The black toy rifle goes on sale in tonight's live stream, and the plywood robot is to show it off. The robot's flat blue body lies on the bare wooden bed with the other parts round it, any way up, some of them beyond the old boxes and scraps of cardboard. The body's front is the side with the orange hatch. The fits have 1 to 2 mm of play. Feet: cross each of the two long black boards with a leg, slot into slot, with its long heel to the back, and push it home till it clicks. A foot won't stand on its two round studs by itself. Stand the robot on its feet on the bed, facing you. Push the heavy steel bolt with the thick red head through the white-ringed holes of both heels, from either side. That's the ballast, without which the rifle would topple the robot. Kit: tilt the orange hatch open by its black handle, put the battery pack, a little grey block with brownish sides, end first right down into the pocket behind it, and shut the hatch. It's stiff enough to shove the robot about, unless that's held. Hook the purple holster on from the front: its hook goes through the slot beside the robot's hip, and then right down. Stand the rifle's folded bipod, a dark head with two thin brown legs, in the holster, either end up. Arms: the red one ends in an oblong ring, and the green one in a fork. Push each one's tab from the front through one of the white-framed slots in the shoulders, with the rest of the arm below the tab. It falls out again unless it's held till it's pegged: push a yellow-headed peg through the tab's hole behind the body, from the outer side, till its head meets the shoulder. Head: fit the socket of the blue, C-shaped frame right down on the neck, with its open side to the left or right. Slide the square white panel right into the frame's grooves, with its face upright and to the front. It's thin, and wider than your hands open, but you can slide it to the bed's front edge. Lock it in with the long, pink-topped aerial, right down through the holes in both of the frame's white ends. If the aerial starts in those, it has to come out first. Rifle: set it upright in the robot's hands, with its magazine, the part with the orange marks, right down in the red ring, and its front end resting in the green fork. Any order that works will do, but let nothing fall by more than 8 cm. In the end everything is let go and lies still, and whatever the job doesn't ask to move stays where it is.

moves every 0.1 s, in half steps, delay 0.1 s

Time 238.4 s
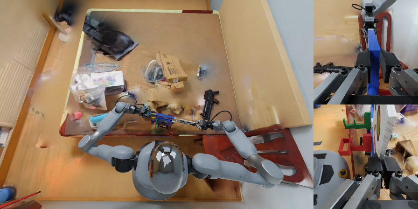C571 R570780302414548517519499598005e649693216 L506754314598499480480502402016e383745253

R492498503
R492498503
R491500505
R489500504
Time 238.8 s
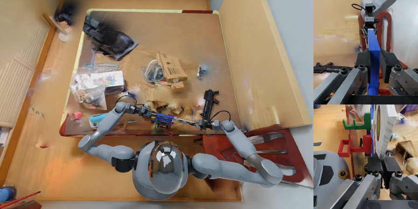C571 R568780303414548517519499598005e649694216 L506754314598499480480502402016e383745253

R490498502
R490500502
R490502502
R490504502501500498496
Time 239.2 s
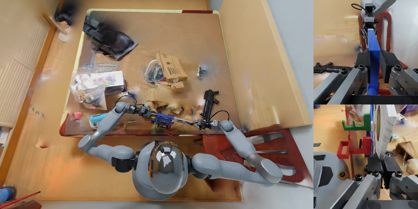C571 R566780303414548517519499598005e649694217 L506754314598499480480502402016e383745253

R492504503
R493504501
R496502500500502496496
R496498500499502493496
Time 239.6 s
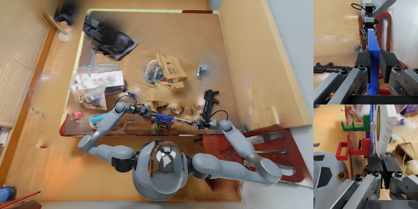C571 R564780304414548518519498598005e649695217 L506754314598499480480502402016e383745253

R494496499497500492496
R494496499497500492496
R496496500500500491496
R496496500500500491496
